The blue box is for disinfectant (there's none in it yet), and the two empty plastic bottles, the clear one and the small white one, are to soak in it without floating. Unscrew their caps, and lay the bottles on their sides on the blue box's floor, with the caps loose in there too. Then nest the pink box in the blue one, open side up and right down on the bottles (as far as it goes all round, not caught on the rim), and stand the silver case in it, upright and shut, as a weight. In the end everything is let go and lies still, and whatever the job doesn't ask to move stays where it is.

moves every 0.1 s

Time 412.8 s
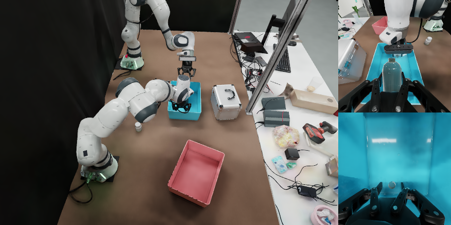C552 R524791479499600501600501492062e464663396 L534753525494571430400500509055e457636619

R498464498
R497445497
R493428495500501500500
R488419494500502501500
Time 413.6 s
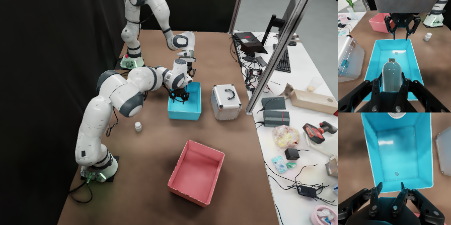C552 R516760477500600499597499474062e448645391 L533756526493577437401500511055e456636618

R435492468501538501500 L504519497525497498490
R434496467502541500500 L506520494525497497490
R435495466502542499500 L509521492525497497490
R436494466501543498500 L511524491525497497490
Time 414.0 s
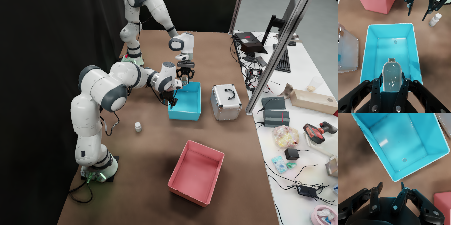C552 R496760468498600499579501438062e432636388 L532760528495592462401499510055e455637614

R438492467501543497500 L512529490525498497490
R439491468502543497500 L511534490525498498490
R440490469502543496500 L511543489524498498490
R441490470502543496500 L512550488523498498490
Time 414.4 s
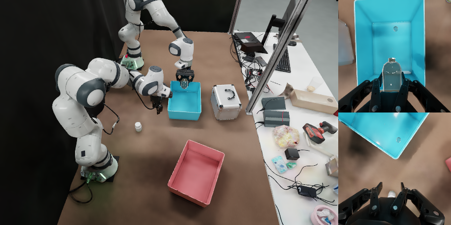C552 R477761459496600498545500411062e412631386 L532768530499599488400500510055e458641607

R438495471502541495500 L512556487517499499490
R435500471502539495500 L511559487510499499490
R439511473502530494500 L511554488505499499490
R444519475503521494500 L511547490
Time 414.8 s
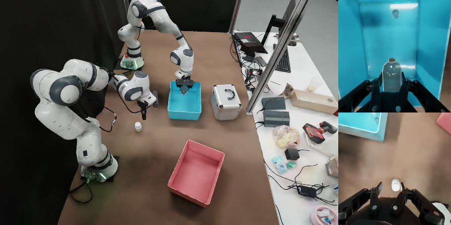C552 R456764449496600496510497401062e392630383 L532783529498600500400498509055e464648599

R460518483504512495500 L510534489
R474514490504507496500 L509524488
R488505500505504497500 L508515488
R496498507505503498500 L507510488
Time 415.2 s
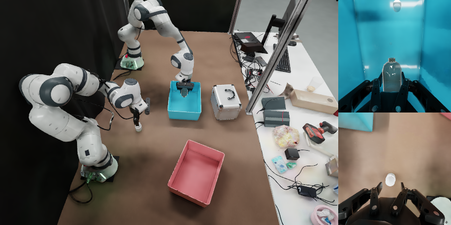C552 R448771443499600496504496400062e384631381 L533788529498600501400498509055e467651597

R499494512505502499500 L507509488
R499492513505502499500 L507509488
R499492513505502499500 L505509490
R499492513505502499500 L504508493
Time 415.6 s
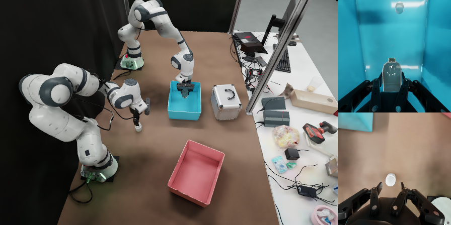C552 R447771443499600497503497400062e384631380 L534789527500600501400500509055e468652596

R499493511504501499500 L502505496
R499493508503500499500 L502502499
R500495504
R501497502 L500497502
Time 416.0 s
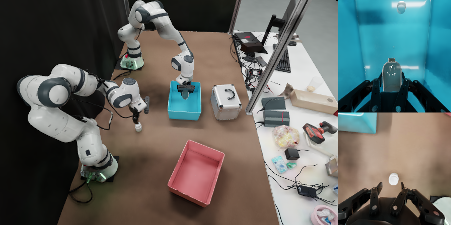C552 R447769446501600500502500400062e382631379 L535791526500600500400500508055e469654594

L499497502
L498497502
R499502499 L498497501
R499502499 L498497501
R499502499 L498497501
R499502499 L498497501
R499502499 L498497501
R499502499 L498498502
R499502499 L497498502
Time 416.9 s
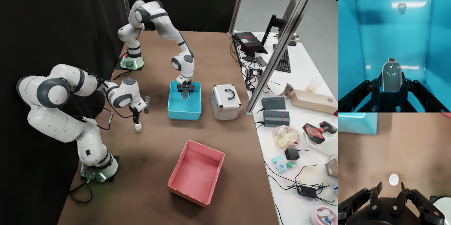C552 R447769446501600500502500400062e382631379 L535790526500600500400500508055e468654595

R499502499 L497499502
L497500502
L497500502
L497500502
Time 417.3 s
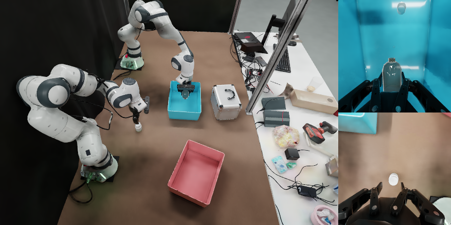C552 R447769446501600500502500400062e382631379 L535790526500600500400500508055e468654595

L498500501
hold
hold
hold
